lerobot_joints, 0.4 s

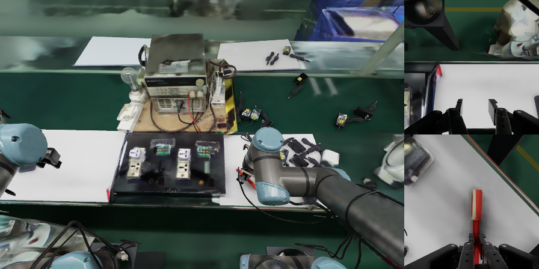R joints 89 -94 144 -141 -90 -45, 323 -177 24, 0 -1 -100, -71 71 -1, 11. L joints 100 -113 125 -103 -90 10, 291 489 207, 0 1 -100, 1 100 1, 46. Camera 73 -3 755, 53 1 -85, 2 -100 0
{"right_j1.pos": 89.3, "right_j2.pos": -93.9, "right_j3.pos": 144.2, "right_j4.pos": -140.5, "right_j5.pos": -90.4, "right_j6.pos": -45.3, "right_grip.pos": 12, "left_j1.pos": 99.7, "left_j2.pos": -113.0, "left_j3.pos": 125.4, "left_j4.pos": -102.6, "left_j5.pos": -89.9, "left_j6.pos": 10.0, "left_grip.pos": 52}

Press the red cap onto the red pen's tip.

{"right_j1.pos": 89.3, "right_j2.pos": -93.6, "right_j3.pos": 144.5, "right_j4.pos": -140.9, "right_j5.pos": -90.4, "right_j6.pos": -45.3, "right_grip.pos": 4, "left_j1.pos": 99.7, "left_j2.pos": -113.0, "left_j3.pos": 125.4, "left_j4.pos": -102.5, "left_j5.pos": -89.9, "left_j6.pos": 10.0, "left_grip.pos": 51}
